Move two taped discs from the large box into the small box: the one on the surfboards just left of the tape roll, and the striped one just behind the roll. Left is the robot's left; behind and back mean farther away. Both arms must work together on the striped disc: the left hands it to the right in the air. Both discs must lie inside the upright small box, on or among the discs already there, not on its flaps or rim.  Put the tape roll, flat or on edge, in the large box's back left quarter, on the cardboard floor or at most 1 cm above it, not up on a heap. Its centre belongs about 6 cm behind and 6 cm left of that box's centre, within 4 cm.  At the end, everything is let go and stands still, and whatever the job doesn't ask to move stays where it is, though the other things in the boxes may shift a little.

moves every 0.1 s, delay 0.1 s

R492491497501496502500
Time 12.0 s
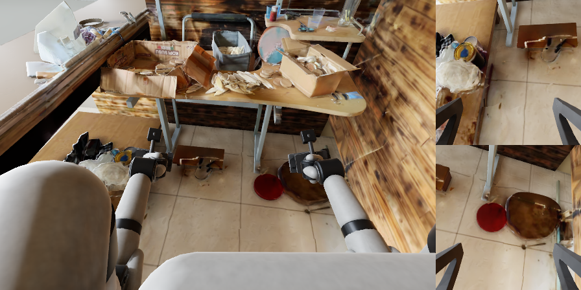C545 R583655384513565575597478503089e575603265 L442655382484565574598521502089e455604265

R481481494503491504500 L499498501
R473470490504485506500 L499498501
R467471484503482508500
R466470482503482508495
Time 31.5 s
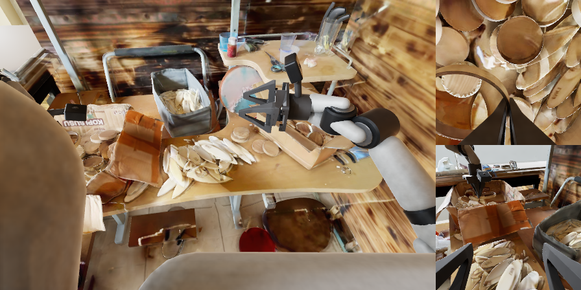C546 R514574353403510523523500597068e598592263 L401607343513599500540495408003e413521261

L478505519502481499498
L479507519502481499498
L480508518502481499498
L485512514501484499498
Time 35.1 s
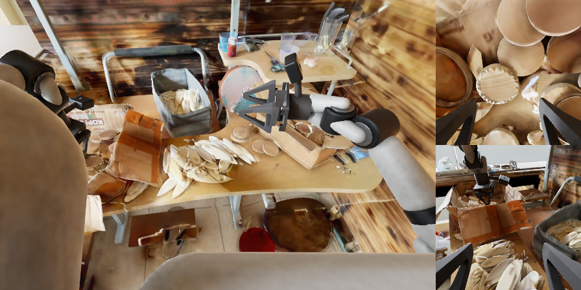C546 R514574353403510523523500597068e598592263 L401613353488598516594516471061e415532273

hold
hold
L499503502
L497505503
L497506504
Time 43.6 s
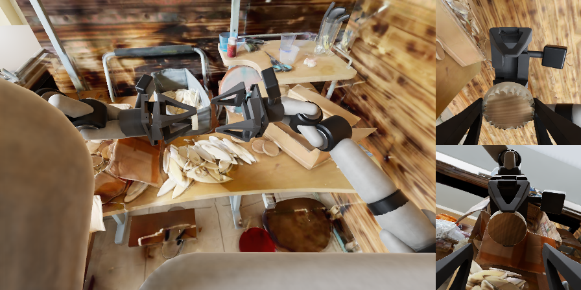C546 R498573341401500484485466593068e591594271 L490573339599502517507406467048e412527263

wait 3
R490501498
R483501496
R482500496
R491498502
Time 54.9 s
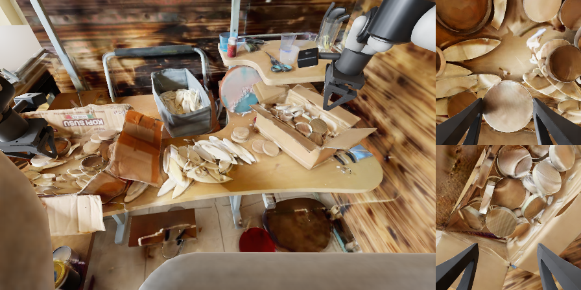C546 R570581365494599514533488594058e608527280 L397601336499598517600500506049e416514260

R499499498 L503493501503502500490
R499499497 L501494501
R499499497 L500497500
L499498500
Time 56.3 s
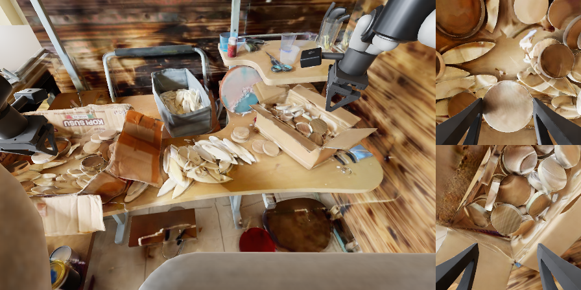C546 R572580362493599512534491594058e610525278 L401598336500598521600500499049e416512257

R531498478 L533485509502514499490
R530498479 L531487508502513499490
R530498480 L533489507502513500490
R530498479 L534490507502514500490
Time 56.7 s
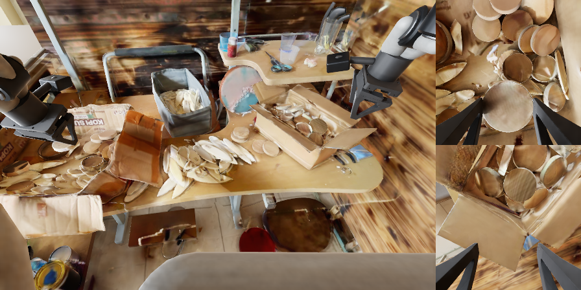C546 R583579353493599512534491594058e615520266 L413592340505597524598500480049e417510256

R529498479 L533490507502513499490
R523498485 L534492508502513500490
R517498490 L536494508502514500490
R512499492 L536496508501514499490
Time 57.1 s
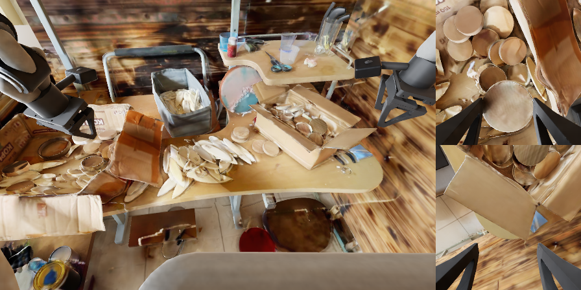C546 R593577345493599512534491593058e616514255 L426589342510596526593501463049e417509256

R506500496 L535497508501514499490
R503501499 L536497509502514500490
R499502501 L538498509503514500490
R499502501 L538498508502514500490
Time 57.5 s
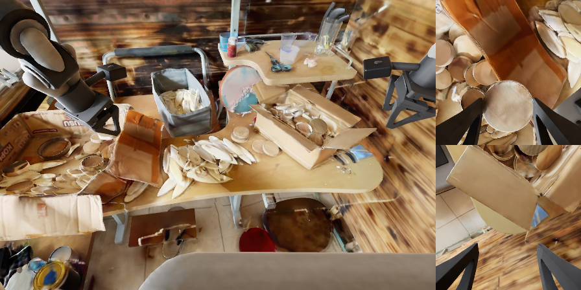C546 R595577343493599512534491593058e616512252 L440588345515596526584501446049e418509259

R499502502 L537499508502514499490
R499502501 L537499508502514499490
L537499508502514500490
L538499508502514500490
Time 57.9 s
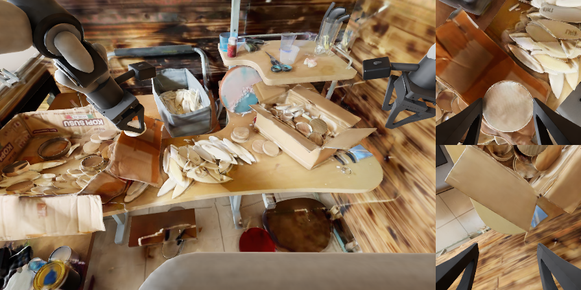C546 R595577344494599513534490594058e616512252 L454588348520595525572503431049e420510263

L539499508502514499490
L538499508502514499490
L538499508502514499490
L538498508502514499490
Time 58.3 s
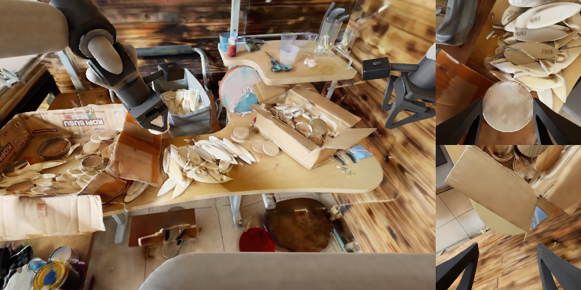C546 R595577344494599513534490594058e616512252 L468588351525594523558504419049e422511270

L539498507502513500490
L539498508502511500490
L539498509502511499490
L539498509501507500490
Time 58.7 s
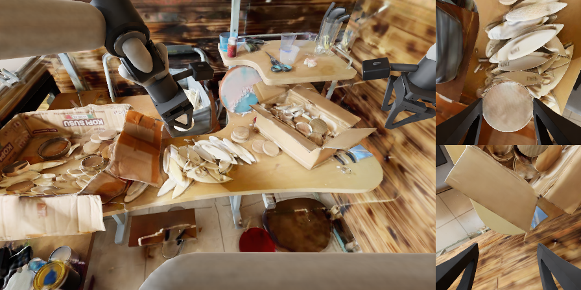C546 R595577344494599513534490594058e616512252 L483587353529593521543506410049e426513277

L537499509
L539499509
L527501505e511511519
L526501505e512512519
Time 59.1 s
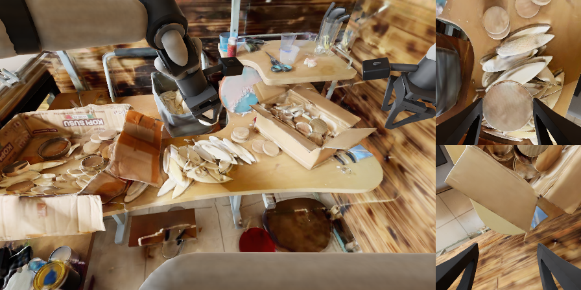C546 R595577344494599513534490594058e616512252 L498586357531593521539508408049e432515286

L529502507
L539501507
L529500504
L528500505
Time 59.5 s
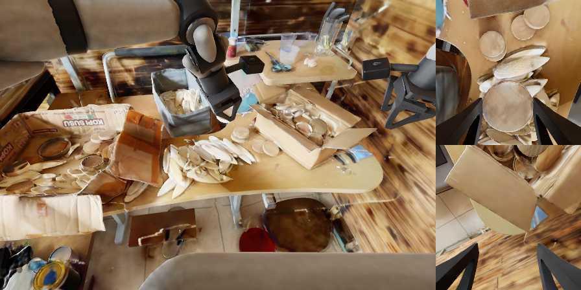C546 R595577344494599513534490594058e616512252 L509586359531593521539508408049e439519294

L530500507
L538500508
L530500503
L527500505
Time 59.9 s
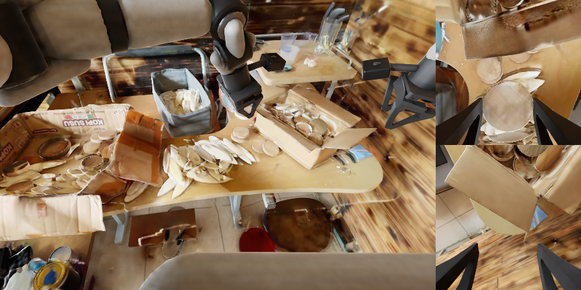C546 R595577344494599513534490594058e616512252 L521586362530593521539508408049e447522300

L529501507
L537500508
L530500503
L528501505
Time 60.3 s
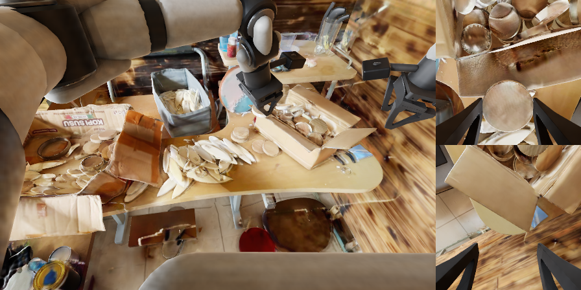C546 R595577344494599513534490594058e616512252 L533586364531593521539508408049e457524304

L530503509
L536503509
L530501502
L527503504
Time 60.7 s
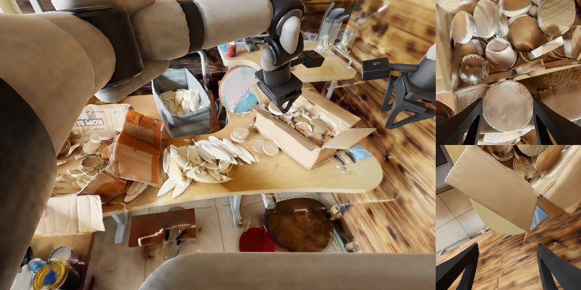C546 R595577344494599513534490594058e616512252 L544586367530593522539508408049e469525307

L525505507
L526504507
L527503502
L522503502
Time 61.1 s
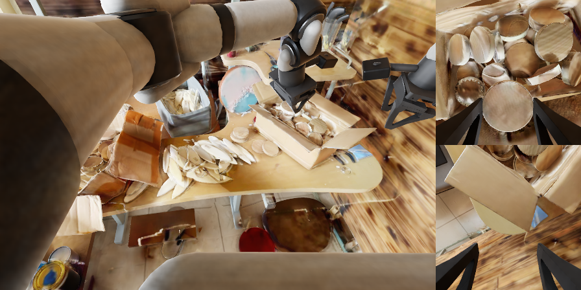C546 R595577344494599513534490594058e616512252 L552588370529593521540509409049e479526308

L511501501
L509501501
L510501502
L511502502
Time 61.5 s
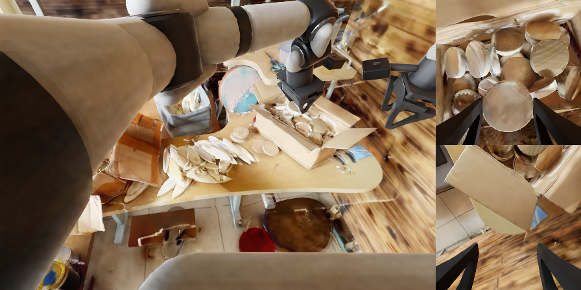C546 R595577344494599513534490594058e616512252 L557589371529593521540509409049e485526308

L511501500
L509501501
L509501502
L509502501
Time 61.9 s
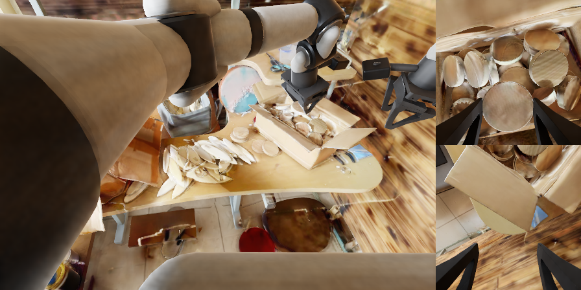C546 R595577344494599513534490594058e616512252 L560590372529593521540509409049e488527307

L507501500
L504500499
hold
hold
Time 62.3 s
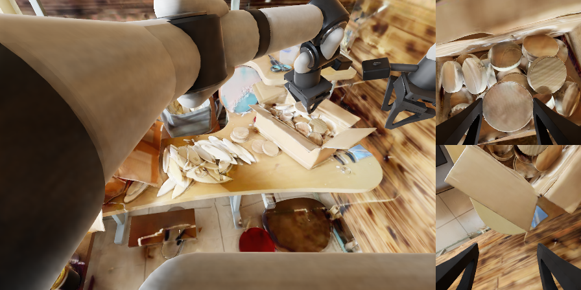C546 R595577344494599513534490594058e616512252 L562590372529593521539508408049e491527307

hold
L506506501499498499490
L510513502
L512516500
L510515498500499500490
L505514499
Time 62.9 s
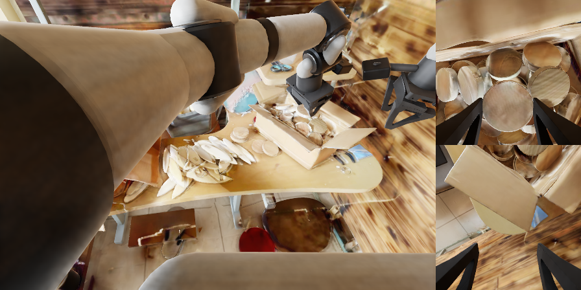C546 R595577344494599513534490594058e616512252 L565594373530593521541508409049e495529306

L502513500
L499507501500500500514
L499503500500500500511
L499502500500500500509
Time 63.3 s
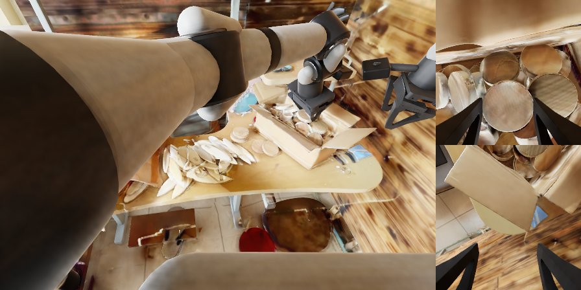C546 R595577344494599513534490594058e616512252 L566597373530593521542507409052e496530306

hold
hold
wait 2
L499489500
L499478499
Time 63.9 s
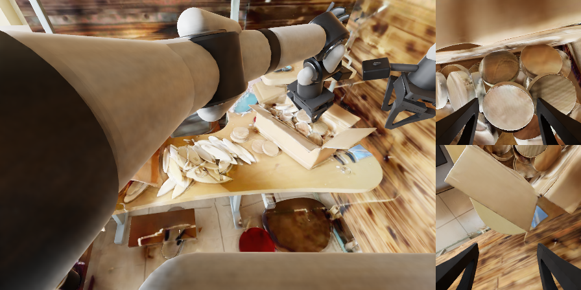C546 R595577344494599513534490594058e616512252 L566597373530593521542507409057e496530306

L494466495
L490458490
L488465492
L488476497
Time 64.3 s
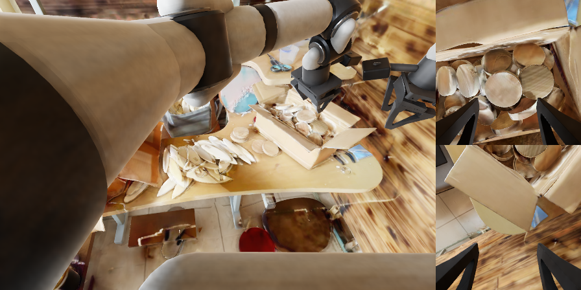C546 R595577344494599513534490594058e616512252 L565585370531593521541507409057e492526307

L493489498
L496496499
L498498500
L499498499
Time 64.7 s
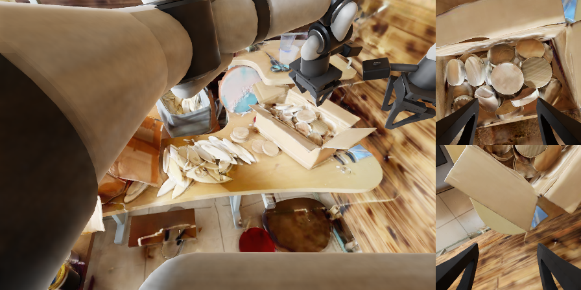C546 R595577344494599513534490594058e616512252 L562581369530593521541507409057e489523307

L499498499
hold
hold
hold
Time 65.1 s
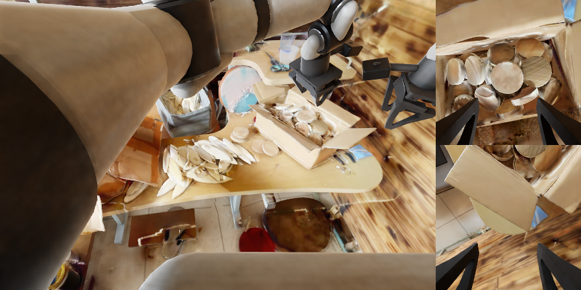C546 R595577344494599513534490594058e616512252 L562581369530593521542507409057e489523307

hold
hold
hold
hold
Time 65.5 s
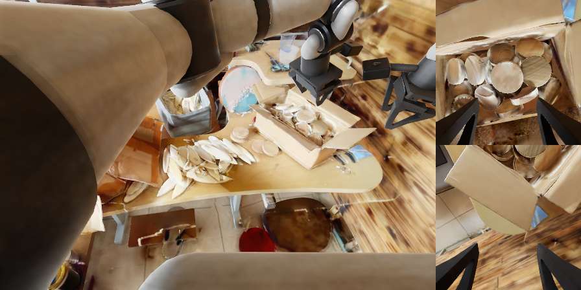C546 R595577344494599513534490594058e616512252 L562581369530593521542507409057e489523307

hold
hold
hold
hold
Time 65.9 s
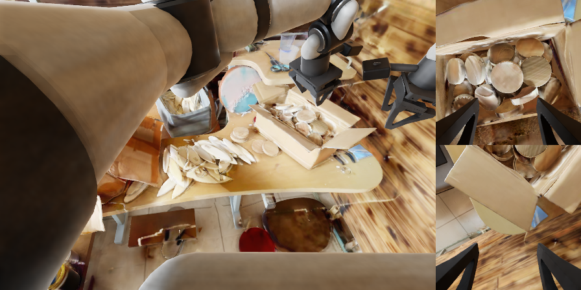C546 R595577344494599513534490594058e616512252 L562581369530593521542507409057e489523307

hold
hold
hold
hold
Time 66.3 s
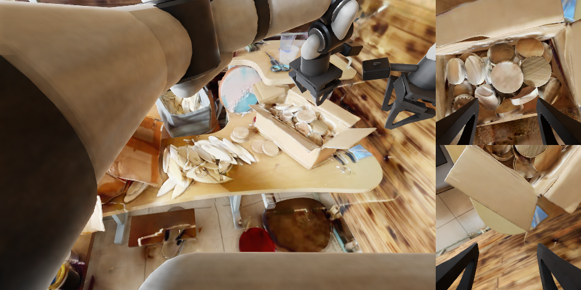C546 R595577344494599513534490594058e616512252 L562581369530593521542507409057e489523307

done
